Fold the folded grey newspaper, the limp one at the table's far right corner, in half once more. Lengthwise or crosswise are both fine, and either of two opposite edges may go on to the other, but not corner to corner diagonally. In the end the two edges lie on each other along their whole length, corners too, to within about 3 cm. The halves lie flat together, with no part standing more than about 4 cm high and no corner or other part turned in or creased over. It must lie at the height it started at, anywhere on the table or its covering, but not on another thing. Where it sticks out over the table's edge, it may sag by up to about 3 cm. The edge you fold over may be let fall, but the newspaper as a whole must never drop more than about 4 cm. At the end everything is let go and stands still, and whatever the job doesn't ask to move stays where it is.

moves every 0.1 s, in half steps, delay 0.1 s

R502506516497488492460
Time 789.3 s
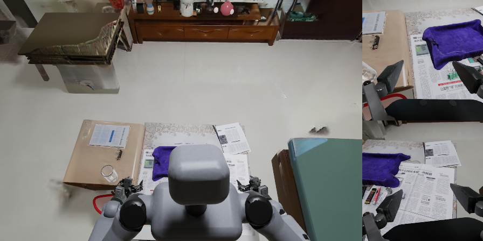C556 R592842372475560576596504529089e625743244 L424840371518559578597500477088e409751234

R503510534492474483460
R506512559492468477460
R509514571492468477476
R509520575492468479488
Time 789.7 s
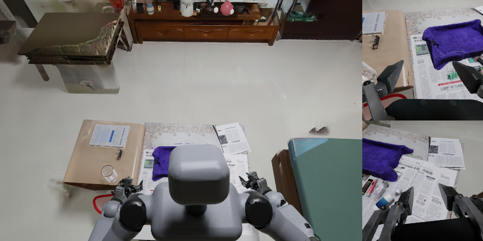C556 R592844379470568567590495544046e632743253 L424840371518559578597500477088e409751234

R510520577492468477495
R511524575492468477500
R510524577492468477500
R513526576492470477500
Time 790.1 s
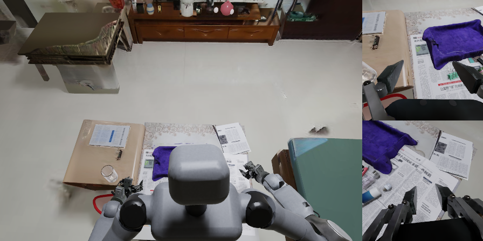C556 R593850394467578553573485566038e640747276 L424840371518559578597500477088e409751234

R510526577494470479500
R510528577492470479500
R512530578492472479500
R508530577494472479500
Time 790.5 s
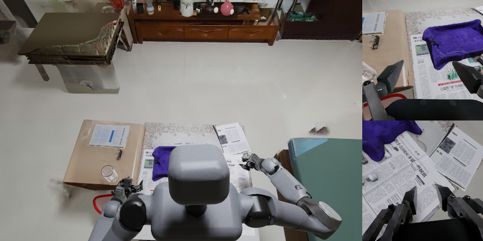C556 R595856406469585542556481580038e640753293 L424840371518559578597500477088e409751234

R507536573492470479500
R505538573492470479500
R505538573492472481500
R503542569492472481500
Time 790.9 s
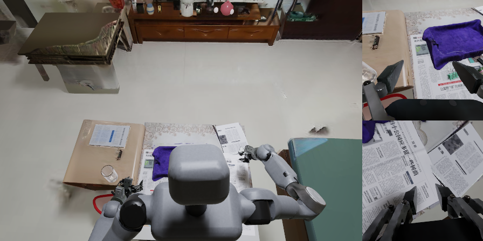C556 R596865420475592529531479593038e633761313 L424840371518559578597500477088e409751234

R506546565492470479500
R504550561492470479500
R505548555492474481500
R503530534493484487500
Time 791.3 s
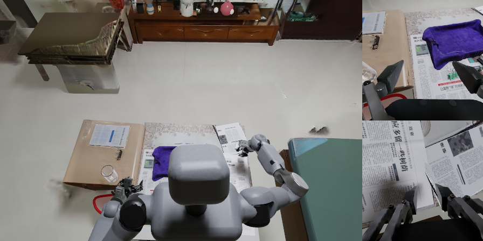C556 R597874430483596520510481598038e625766329 L424840371518559578597500477088e409751234

R503526526495486489500
R506530525495484489500
R502532522495486489500
R502524518495490491500
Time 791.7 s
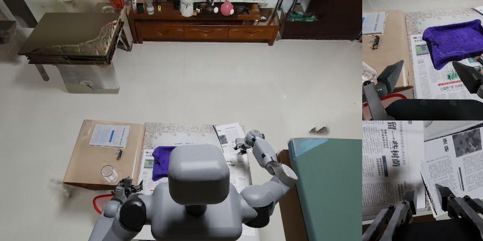C556 R597881436489598515496485599038e616767340 L424840371518559578597500477088e409751234

R503516510497494494500
R503512510497492494500
R501514508497490494500
R499512508497490494500
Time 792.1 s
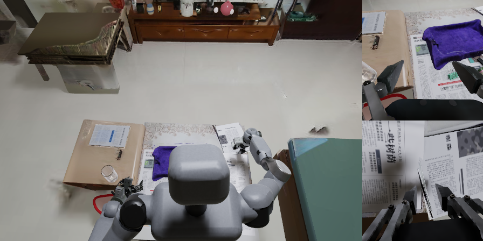C556 R598884438493599512490487599038e611767346 L424840371518559578597500477088e409751234

R501512506497490494500
R503512508497490494500
R501512508497490492500
R501508506499494494500
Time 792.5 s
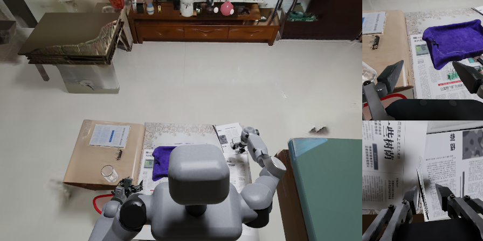C556 R598886439496599510483490598038e607767350 L424840371518559578597500477088e409751234

R498504502
hold
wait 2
R508510499
R510516499
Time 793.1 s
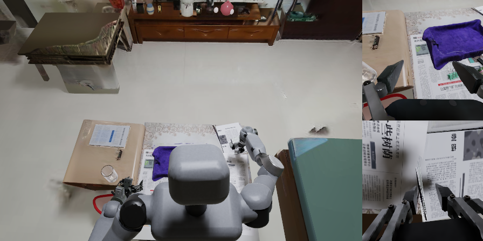C556 R598887439498600509481490598038e605767351 L424840371518559578597500477088e409751234

R510518499500502500500
R506512501
R504510500
R502512500
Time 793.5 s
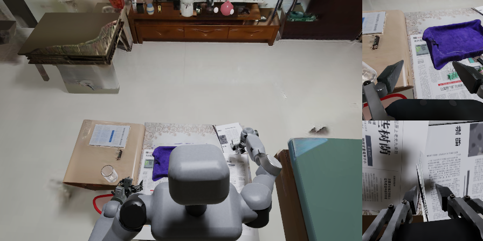C556 R600890439498600510482490598038e603768352 L424840371518559578597500477088e409751234

R500514500502502500500
R500512500
R500512496
R500508498
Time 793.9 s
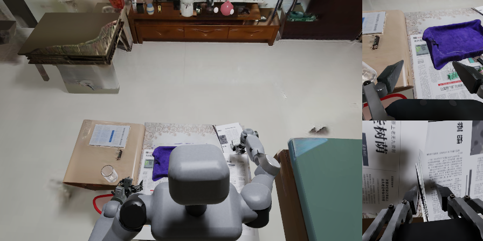C556 R600892440498599511483489598038e602768353 L424840371518559578597500477088e409751234

R498504498
hold
hold
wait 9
R498502498498500500463
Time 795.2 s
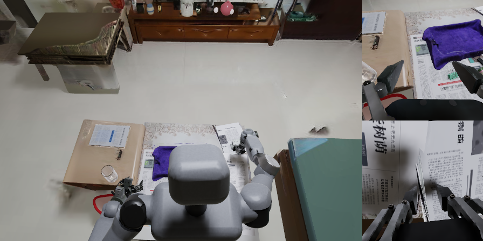C556 R600892440498599511483489598038e601768353 L424840371518559578597500477088e409751234

R498502498498500500463
R500504496498500500473
R502502498500500500492
R502500498500500500492
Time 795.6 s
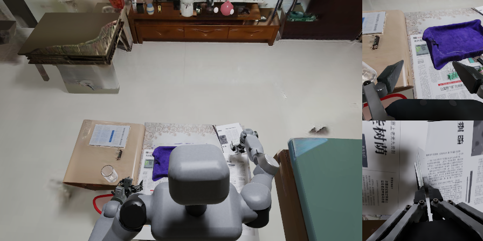C556 R600892440498599510483490598009e601769353 L424840371518559578597500477088e409751234

R502500498500500500493
R501490492
R497478486498504500493
R489462467498510502493
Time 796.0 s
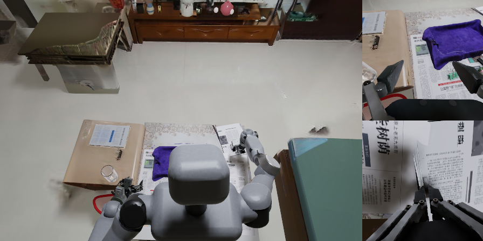C556 R601891437499600509484491598009e605768350 L424840371518559578597500477088e409751234

R478446454500514502493
R474446439500512502493
R470448435500512502493
R469450433500512502493
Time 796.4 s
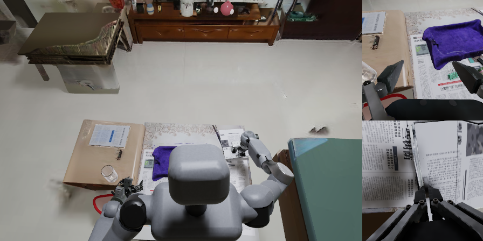C556 R598882425500600507495493600009e617767338 L424840371518559578597500477088e409751234

R473448433498510502493
R473446433498508502493
R474446437500508502493
R477450447500506502493
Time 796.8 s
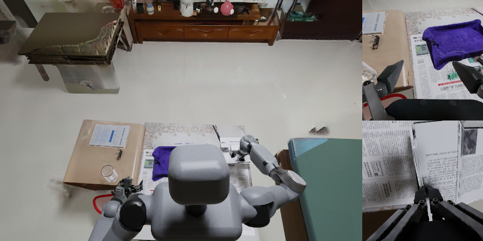C556 R594874413500600505503495600009e625765329 L424840371518559578597500477088e409751234

R482454458500506502493
R488470481
R494486497
R496494504
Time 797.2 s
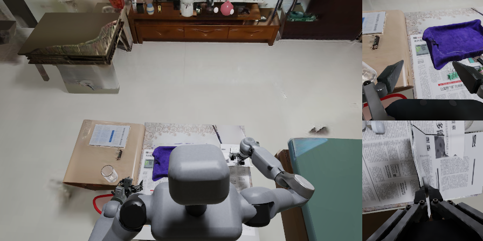C556 R592868405500600504506496600009e630762323 L424840371518559578597500477088e409751234

R497494506
R497494506
R497494506
R498494504
R498496504
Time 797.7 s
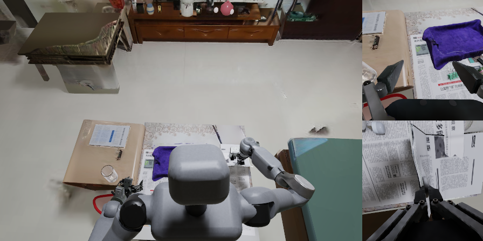C556 R591867405500600504506496600009e631762323 L424840371518559578597500477088e409751234

hold
hold
hold
hold
R501490528
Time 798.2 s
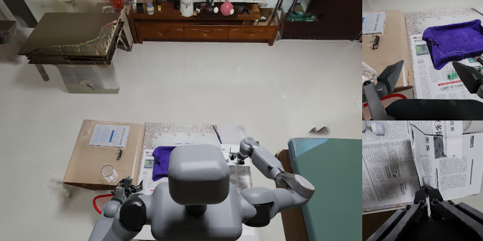C556 R591867406500600505506495600009e630762325 L424840371518559578597500477088e409751234

R502480557498502500493
R504480557
R504488559
R506496563
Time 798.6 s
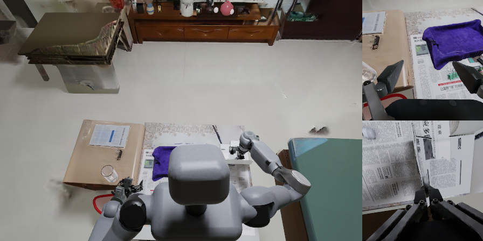C556 R592864415499600504507496600009e626763331 L424840371518559578597500477088e409751234

R505496575
R507510575
R507522573
R507530567
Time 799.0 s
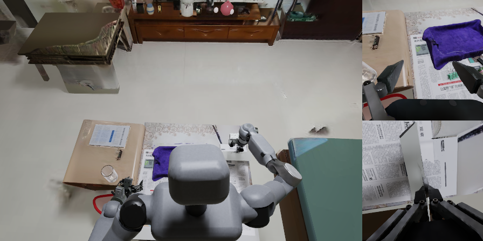C556 R592865430499600504507496600009e618764341 L424840371518559578597500477088e409751234

R506536563
R507540551
R508540537
R510534525
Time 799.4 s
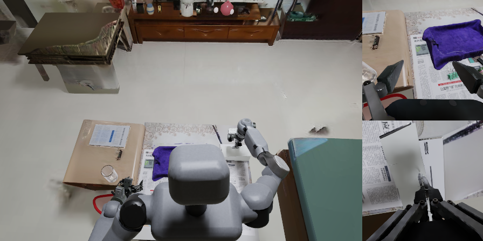C556 R592870441499600505507495600008e609765350 L424840371518559578597500477088e409751234

R510526519
R508518519
R504510520
R504510517
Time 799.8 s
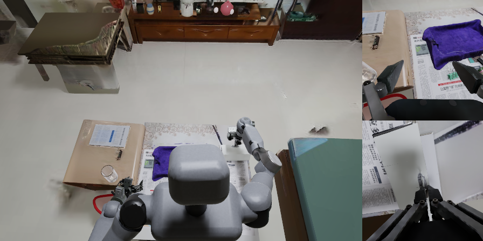C556 R593874446499600504507496600008e601765357 L424840371518559578597500477088e409751234

R505508513
R505508511
R503508512
R503508512
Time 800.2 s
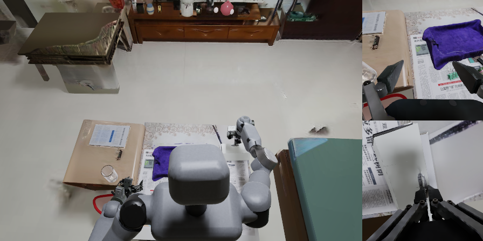C556 R593876448499600504507496600008e597764360 L424840371518559578597500477088e409751234

R503506508
R504504502
R504502498
hold
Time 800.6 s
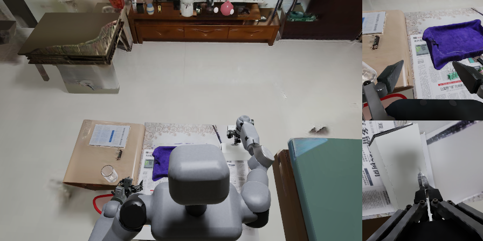C556 R593876450499600504508496600008e594763362 L424840371518559578597500477088e409751234

hold
R502500498500500498536
R502498500500500498536
R500496500500500500530
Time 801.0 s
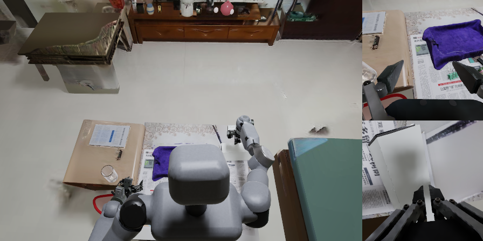C556 R594876450500600504507496600031e595763362 L424840371518559578597500477088e409751234

R500494500500500500512
R500474496
R499456494
R497426486
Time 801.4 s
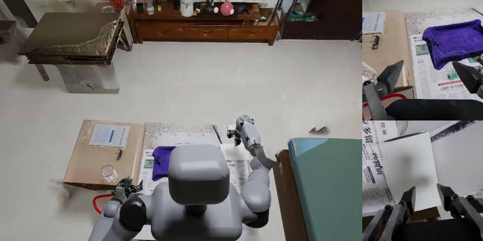C556 R594872449501600503508497600043e600762359 L424840371518559578597500477088e409751234

R494408477
R494402463
R493406449
R493446465
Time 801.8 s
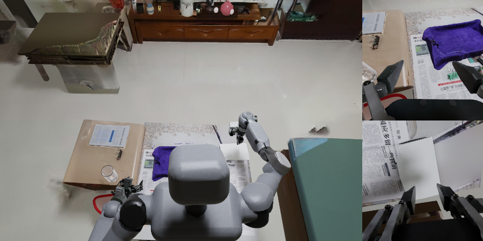C556 R594854441500600503508497600043e612760352 L424840371518559578597500477088e409751234

R495482489e523488488
R494500497e506492501
hold
hold
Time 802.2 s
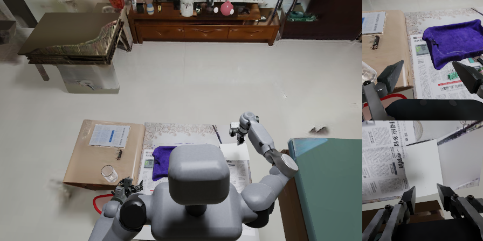C556 R593852439500600504507496600043e617759349 L424840371518559578597500477088e409751234

hold
hold
hold
hold
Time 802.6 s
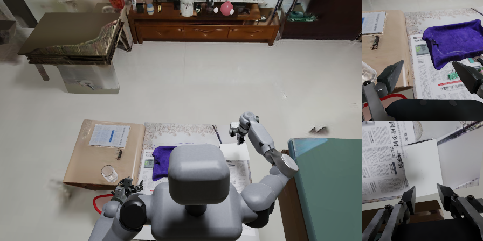C556 R593852439500600504507496600043e617759349 L424840371518559578597500477088e409751234

hold
hold
hold
hold
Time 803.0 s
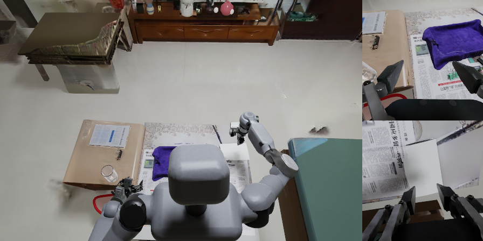C556 R593852439500600504507496600043e617759349 L424840371518559578597500477088e409751234

hold
hold
hold
hold
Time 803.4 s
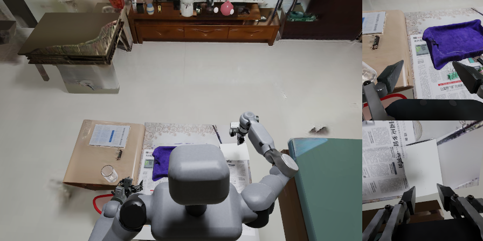C556 R593852439500600504507496600043e617759349 L424840371518559578597500477088e409751234

done
